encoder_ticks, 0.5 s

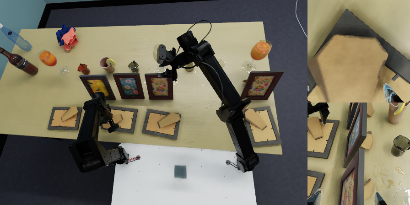R joints 33 139 154 -73 -46 -41, 393 91 230, -8 81 -58, 99 1 -12, 52. L joints 20 81 47 -58 -2 -102, 196 377 26, -4 4 -100, 85 53 -1, 82. Camera -14 11 943, 33 14 -93, 5 -99 -13
2422,3626,3803,1222,1528,1581,52,2272,2967,2588,1393,2021,883,82

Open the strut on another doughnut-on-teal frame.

2422,3625,3800,1223,1528,1581,51,2272,2969,2582,1402,2021,883,40
